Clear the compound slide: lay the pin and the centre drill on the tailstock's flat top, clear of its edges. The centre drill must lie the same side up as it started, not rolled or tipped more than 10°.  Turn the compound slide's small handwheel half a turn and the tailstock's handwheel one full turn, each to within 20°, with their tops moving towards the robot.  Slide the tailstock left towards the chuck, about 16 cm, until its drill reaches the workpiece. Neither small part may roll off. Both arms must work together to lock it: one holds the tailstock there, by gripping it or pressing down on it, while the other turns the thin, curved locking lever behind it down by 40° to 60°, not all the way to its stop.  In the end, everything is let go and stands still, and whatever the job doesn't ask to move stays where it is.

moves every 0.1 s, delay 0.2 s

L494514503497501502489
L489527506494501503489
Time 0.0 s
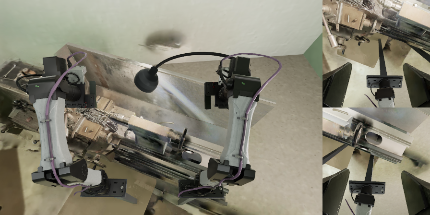C559 R560658350500589545600500500087 L423657350501587549600500500087

L484538510492502505493
L485526510495502505500
L483526513496503506489
L481529514496503507489
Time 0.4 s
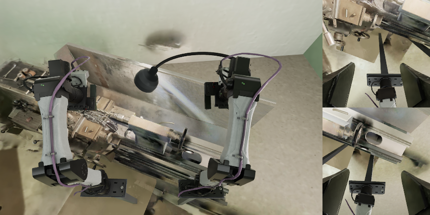C559 R560658350500589545600500500087 L421667351500592540600500499077

L478537513493503507493
L482528511495503506500
L481528512495503506488
L481530512495504507488
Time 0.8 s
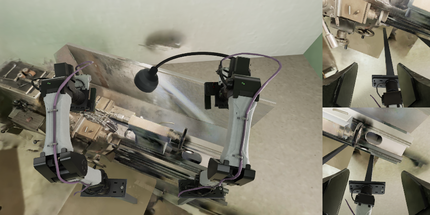C559 R560658350500589545600500500087 L416677354497594533600504497066

L478538512492504507493
L482530509493503506500
L481529509494503506489
L481530509494504507489
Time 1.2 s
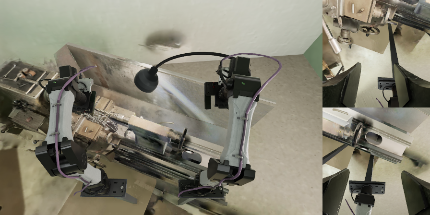C559 R560658350500589545600500500087 L412687356494596526600508495055

L478538509492504507493
L482531507493503506500
L481531507493503506489
L480531508493503506489
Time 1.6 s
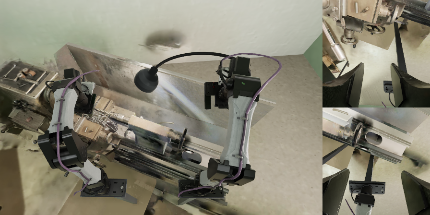C559 R560658350500589545600500500087 L408697359490598519599511492045

L478539508491503506493
L482532504492503505500
L483532503493503505492
L482532504494503505492
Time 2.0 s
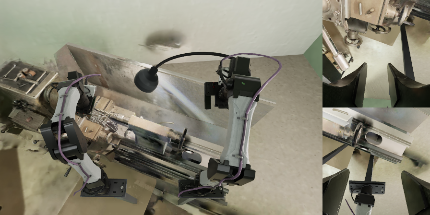C559 R560658350500589545600500500087 L403707362487598512598514489034

L480540506492503506495
L484533502493503504500
L484534501494503504495
L483534501495502504495
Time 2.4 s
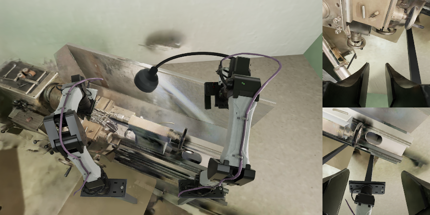C559 R560658350500589545600500500087 L399718364484598507598517487027

L481541503495502504500
L485534500494502503500
L486535499495502502500
L486535501497502502500
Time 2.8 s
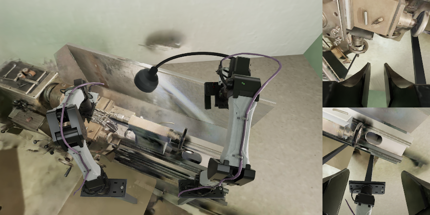C559 R560658350500589545600500500087 L395728365482598504597519486022

L485540500497502502500
L488535497497502501500
L489530497497502501500
L490525499
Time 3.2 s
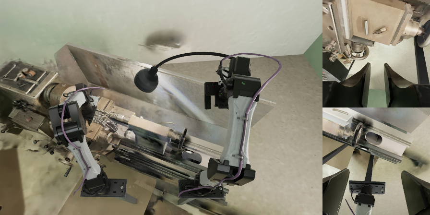C559 R560658350500589545600500500087 L393739366481598503597519485022

L490524499
L492523496497501501500
L493520495496501501500
L494518494496501501500
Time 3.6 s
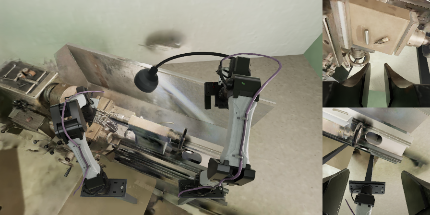C559 R560658350500589545600500500087 L390745368481598505597520485022

L494516494496502501500
L494515493496502500500
L494514493496501500500
L494515492496501500500
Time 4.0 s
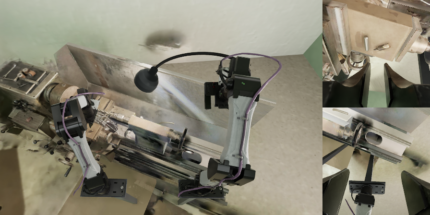C559 R560658350500589545600500500087 L390748369480598505597520485022

L495513492496501500500
L497510492496502500500
L498507491496502500500
L498507491495501500500
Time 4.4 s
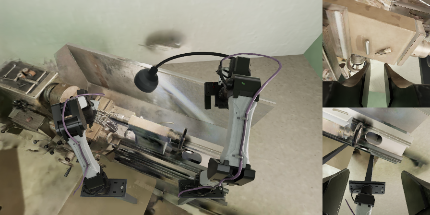C559 R560658350500589545600500500087 L389750369480598506597521485022

L498507490495501500500
L498507490495501500500
L498506490495501500500
L498506490495501500500
L498506490495501500500
L498506490495501500500
L498506490495501500500
L498506491496501500500
L499504493497501500500
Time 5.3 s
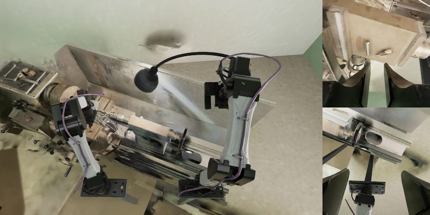C559 R560658350500589545600500500087 L389751369480598505597521485022

L500502495
L500501496
L501501496
L501501497
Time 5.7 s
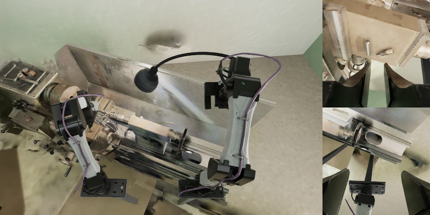C559 R560658350500589545600500500087 L388752368480598504596521484022

L501501497
L501501496
L501501496
L501501497
L501501497
L501501497
L501501497
L501501497
L493506497
L487511497499502500500
L485512498
L485511502
L489508506502502500500
L491507508503502501500
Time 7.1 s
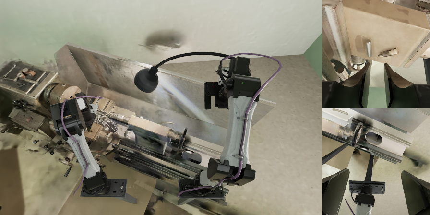C559 R560658350500589545600500500087 L385756364481598500597519483022

L492505510503502501500
L493504511504502501500
L493505510503501501500
L494506511504501500500
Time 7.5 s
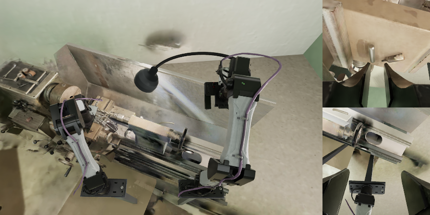C559 R560658350500589545600500500087 L383759364481598500596519481022

L494506509503500500500
L495506509503500500500
L495506510503500500500
L495506509503500500500
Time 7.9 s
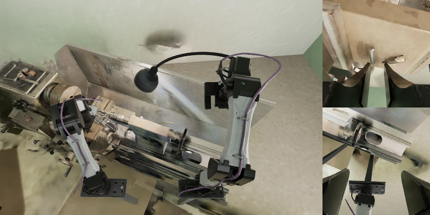C559 R560658350500589545600500500087 L383759364481598500596519480022

L495506509503500500500
L495506509504500500500
L495506509504500500500
L495506509504500500500
L495506509504499500500
L502492503504499500500
L509478497504499500500
L508479501503499500500
L504479508504498500500
L499479517505497501500
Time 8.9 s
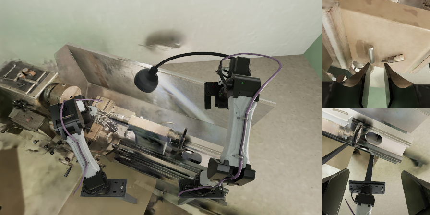C559 R560658350500589545600500500087 L384759362481598499596518479022

L498479520505496501500
L498481520504496501500
L499484517503496500500
L501488512501496500500
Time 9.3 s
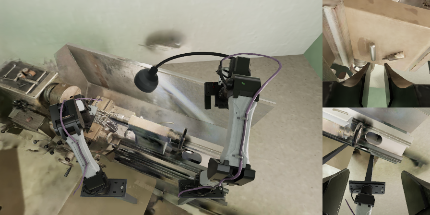C559 R560658350500589545600500500087 L382756366480598502596520481022

L502492507500496499500
L504495503499497499500
L505496500499498499500
L504496501
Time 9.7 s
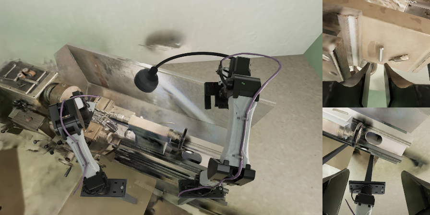C559 R560658350500589545600500500087 L381755368479598503596521483022

L504496501
L504496502
L504496501
L504496501
L504496502
L504496501
L504496501
L504496501
L504496501
L504496501
L504496502
L503496503
L502496504
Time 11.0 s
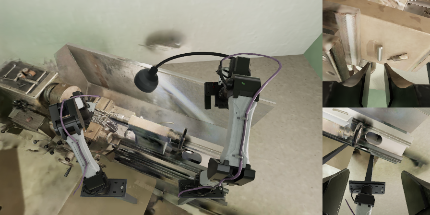C559 R560658350500589545600500500087 L382754368480598502597520484022

L501497503
L501497503
L501497503
L501497503
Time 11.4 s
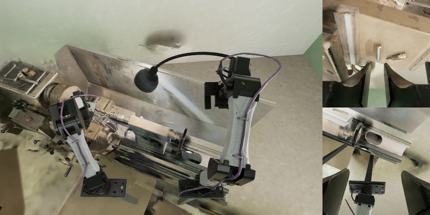C559 R560658350500589545600500500087 L382754368480598502597520484022

L501497503
L500497503
L501497503
L501497503
L500501501507503498500
L500505498514506497500
L500508499516507497500
L495500511518507498500
L489493528521506500500
L500500500500500500500
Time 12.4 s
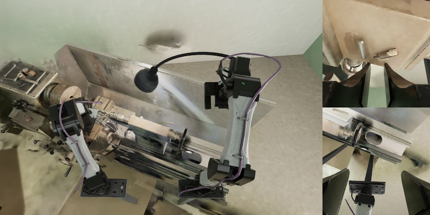C559 R560658350500589545600500500087 L385760359484599500597516482022

L500500500500500500500
hold
hold
hold
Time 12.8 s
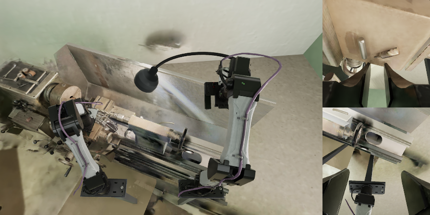C559 R560658350500589545600500500087 L385760360483599501597517482022

hold
L499491502
L500483502
L498482507
L497482512502500501500
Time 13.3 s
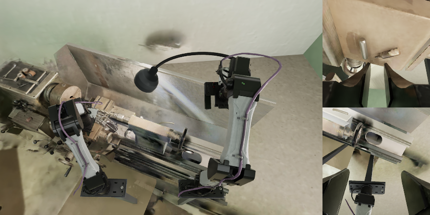C559 R560658350500589545600500500087 L385759360484599500597516482022

L495483515503500502500
L496488513503499502500
L497491511
L497494510501500502500
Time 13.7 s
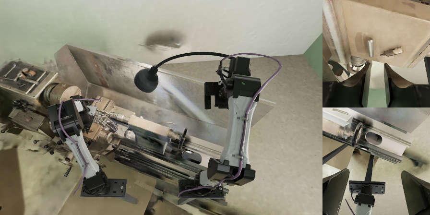C559 R560658350500589545600500500087 L383756363483599502597517483022

L498497510
L499500508500500502500
L500501505
L501500503
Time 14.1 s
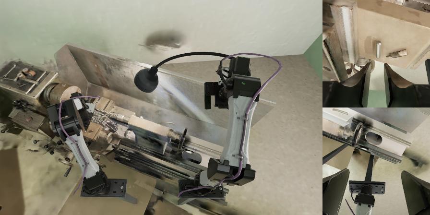C559 R560658350500589545600500500087 L382755367481598503597519484022

L501499502
hold
hold
hold
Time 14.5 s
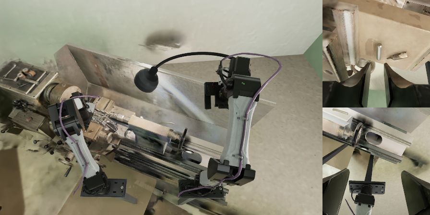C559 R560658350500589545600500500087 L382755367481598503597519484022

L501500502
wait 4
L500504501
L500508503500501500500
L500508503
L499508503
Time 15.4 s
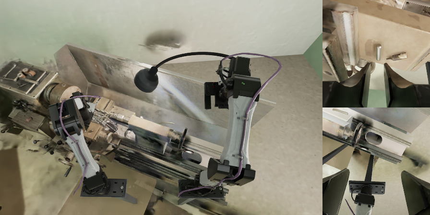C559 R560658350500589545600500500087 L382756367481598502597519484022

L498507504
L497506506
L496508506503501501500
L495509508503501502500
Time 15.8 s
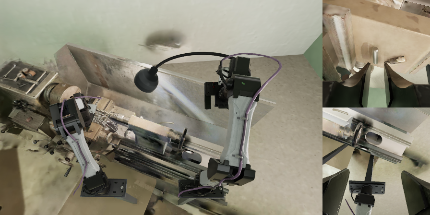C559 R560658350500589545600500500087 L383758366482598500597518483022

L495508509504501502500
L495507508504501502500
L496507507504501501500
L496506507504501501500
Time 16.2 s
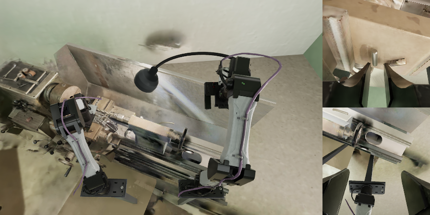C559 R560658350500589545600500500087 L382759366481598499597518483022

L496506507504501501500
L496506507504501501500
L496506507504501501500
L497506507504501501500
L497506506503501501500
L499506505
L500504502
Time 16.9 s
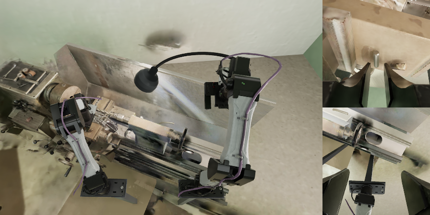C559 R560658350500589545600500500087 L381760367479598501596520483022

L501503501
L501503501
L501503501
L501503501
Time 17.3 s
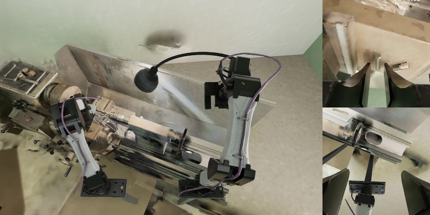C559 R560658350500589545600500500087 L381760367479598501596521483022

L501503501501501498491
L501504501501501498491
L501503501501501498481
L502503501501501499486
L502502501501501499493
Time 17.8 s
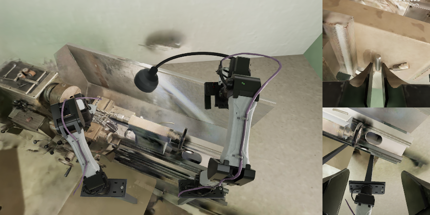C559 R560658350500589545600500500087 L381760367479598501596521483008

L502502501501501499493
L501502501501501498493
L501502501
L501502501
L504482500
L507462499501502499493
L517442497501509499493
L527423496502515499493
L525433497502514499493
L531441494500518498493
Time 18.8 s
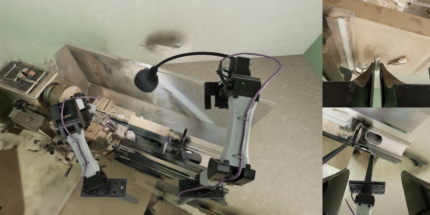C559 R560658350500589545600500500087 L383752368478598503595522479008

L537452487497521497493
L546461481495525497493
L551464486497527497493
L539472490498521498493
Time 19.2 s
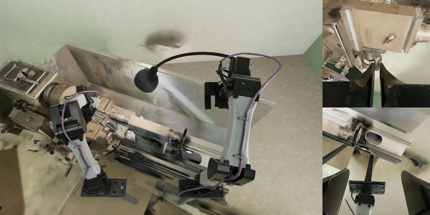C559 R560658350500589545600500500087 L393738369479597508589523462008

L537480491498520498493
L539485490498521498493
L533486489499517498493
L538484494501520498493
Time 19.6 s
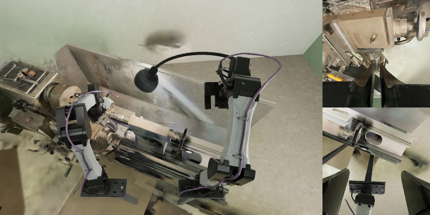C559 R560658350500589545600500500087 L405735368481598510579521442008

L540483497502521498493
L533484498503517498493
L538484500503519497493
L540485500504520497493
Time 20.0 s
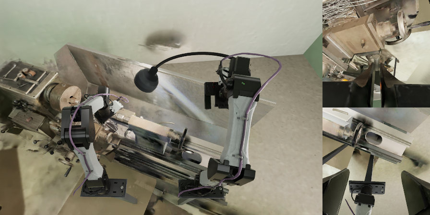C559 R560658350500589545600500500087 L417735367484598511566519427008

L534485500504518497493
L538485501504519497493
L540485502504520497493
L534485502504517497493
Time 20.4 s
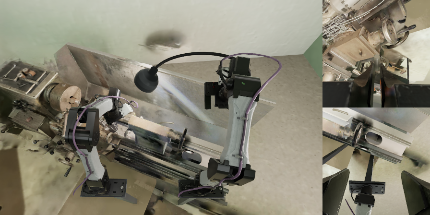C559 R560658350500589545600500500087 L428735366487598512552517416008

L538485501504519497493
L540485501504521496493
L533485501504518497493
L538485500504520496493
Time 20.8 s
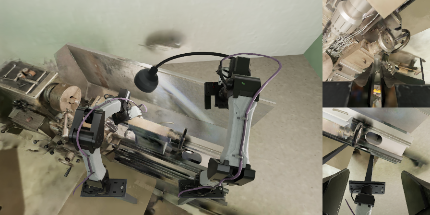C559 R560658350500589545600500500087 L439735367489598514535517408008

L540485500504520496493
L534485501504517496493
L539485501503519496493
L542485503503521496493
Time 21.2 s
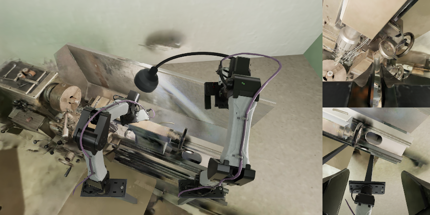C559 R560658350500589545600500500087 L451735367492598516516517403008

L537485505503518496493
L542485505503520495493
L543488505502521496493
L536491504501518497493
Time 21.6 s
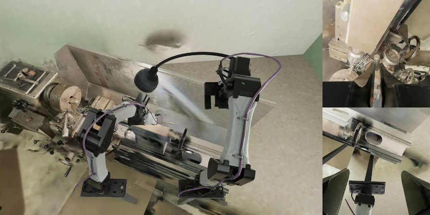C559 R560658350500589545600500500087 L461734367497598518499518402008

L541494502500520497493
L542496500500521497493
L538496501500518497493
L533503499500514497493
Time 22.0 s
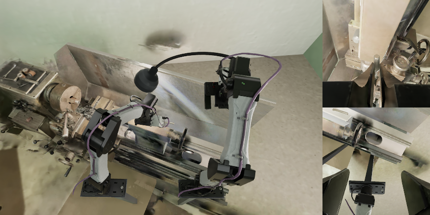C559 R560658350500589545600500500087 L472734368501598519480519404008

L525509499500510497493
L520512499500507497493
L517506501501505496493
L513505502501504496493
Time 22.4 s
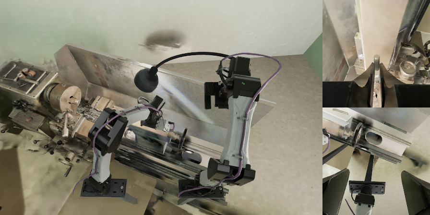C559 R560658350500589545600500500087 L479738367502598518470517406008

L510505501501503496493
L508508500500502497493
L507508498500502497493
L506507497499502498493
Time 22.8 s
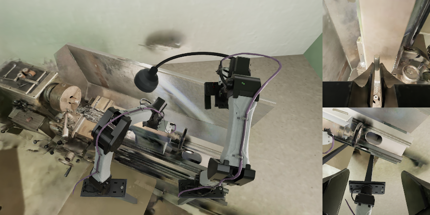C559 R560658350500589545600500500087 L482740369503598519469519407008

L505507496499502498493
L504508496499502498493
L504508496499502498493
L504506495499502498493
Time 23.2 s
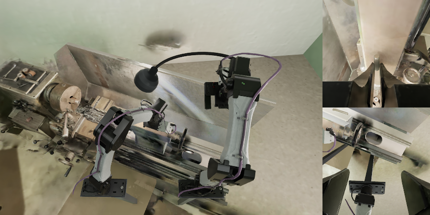C559 R560658350500589545600500500087 L482743369503598519468519407008

L504503495499502498493
L503501495499502498493
L503501495499502498493
L504501495499502498493
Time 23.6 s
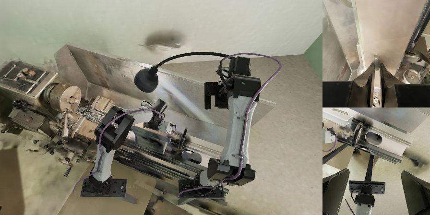C559 R560658350500589545600500500087 L482744369503598519468519407008

L503501495499502498493
L503501495499502498493
L504501495499502498493
L503501495499502498493
L504501495499502498493
L503501495499502498493
L503501495499502498493
L504501495499502498493
L503501495499502498493
L503501495499502498514
L503500495499502498508
L503500495499502498516
L503501492497502498509
L502501490497502498507
L502502489496502498500
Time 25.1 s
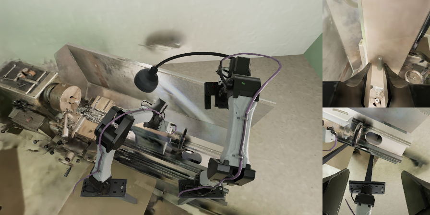C559 R560658350500589545600500500087 L483744371504597522468522408025

L502502489496502498500
L501502488496502498500
L501495488496502498500
L501488488495502499500
L493472489495499498500
L485456491495497498500
L472456494495493498500
L463460500496489497500
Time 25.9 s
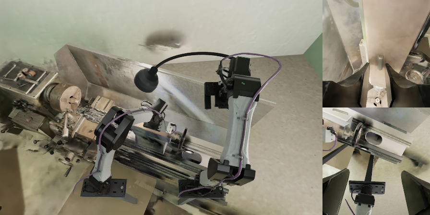C559 R560658350500589545600500500087 L482743369503598519468519407025

L456470502496487496500
L454478499495486497500
L455481496495487497500
L455482493495487497500
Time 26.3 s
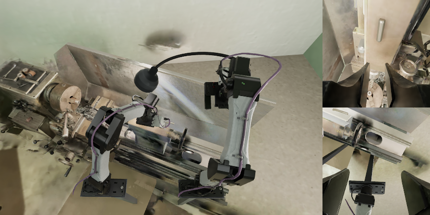C559 R560658350500589545600500500087 L469736372502598518481518403025

L455483491494487497500
L455484491495487497500
L455484491495488497500
L456485489495488497500
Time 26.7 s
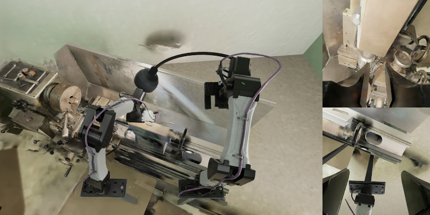C559 R560658350500589545600500500087 L453735374500599515497515401025

L457486488495488497500
L458487488495489497500
L458488486495489497500
L459489485495489497500
